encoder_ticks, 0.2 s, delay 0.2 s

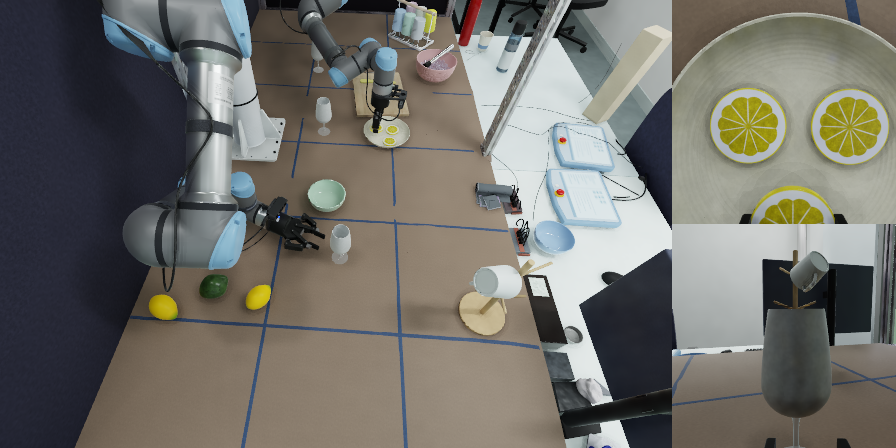R joints -5 -98 107 -139 25 177, 335 -535 61, 93 -35 -12, -35 -94 0, 44. L joints -36 -142 -70 -99 -114 -53, 528 69 42, 0 0 -100, -18 -98 0, 57. Camera 418 -1122 1004, -3 57 -82, 100 6 1
1991,935,3263,466,2329,4057,44,1641,437,1250,926,751,1442,57

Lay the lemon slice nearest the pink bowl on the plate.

1991,935,3263,466,2329,4057,44,1651,430,1284,892,761,1436,17
